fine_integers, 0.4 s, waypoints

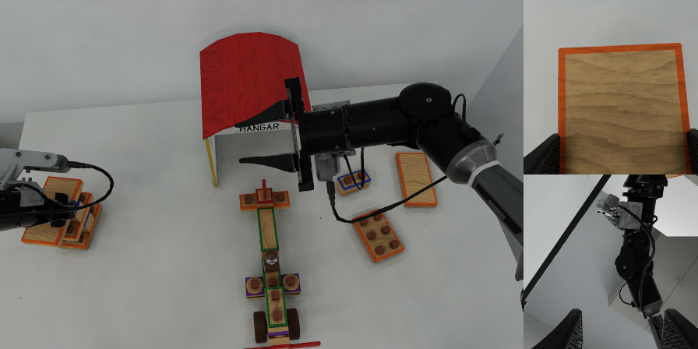R 344 18 325, 9 97 -21, -82 -4 -56, 44. L 390 367 118, 49 -11 -87, -22 -98 0, 63. Camera 31 36 772, 50 -6 -86, -11 -99 0
34371,1846,32466,-15760,9116,6199,4390,39039,36741,11818,29649,-3328,7906,6309

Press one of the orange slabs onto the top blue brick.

34396,1860,32438,-15749,9132,6203,4510,37553,36197,9126,29576,-3421,6620,2252
